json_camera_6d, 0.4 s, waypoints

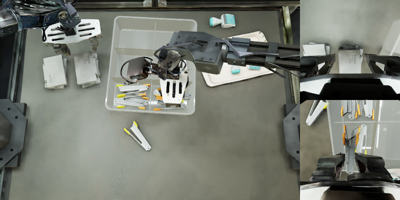R 67 -15 792, 3 42 91, 8 -91 42, 19. L -202 -146 851, 2 23 97, 98 -19 2, 64. Camera 850, -1 -26 -97
{"right": {"position": [0.067, -0.015, 0.792], "rotation": [-0.996, -0.064, 0.062, 0.084, -0.905, 0.416], "gripper": 0.019}, "left": {"position": [-0.202, -0.146, 0.851], "rotation": [-0.187, -0.954, 0.235, 0.982, -0.187, 0.021], "gripper": 0.064}}

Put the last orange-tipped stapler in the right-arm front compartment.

{"right": {"position": [0.061, -0.014, 0.783], "rotation": [-0.997, -0.060, 0.039, 0.070, -0.906, 0.417], "gripper": 0.000}, "left": {"position": [-0.203, -0.144, 0.854], "rotation": [-0.187, -0.952, 0.241, 0.982, -0.185, 0.031], "gripper": 0.065}}
